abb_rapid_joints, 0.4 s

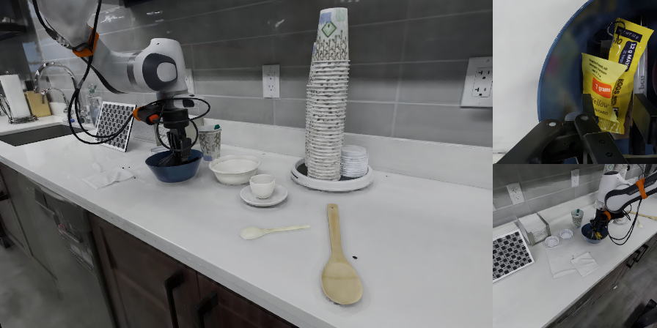R joints -2 26 11 -105 -7 131 34, 638 97 54, 0 1 -100, 34 94 1, 36. Camera 114 -554 339, 74 57 -35, 59 -80 -5
MoveAbsJ [-1.5,25.9,11.0,-104.9,-6.9,131.4,34.1], vmax, fine, tool0;
g_MoveTo 36.3;

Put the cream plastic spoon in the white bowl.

MoveAbsJ [-1.7,24.9,11.2,-104.4,-7.0,129.7,34.0], vmax, fine, tool0;
g_MoveTo 36.6;
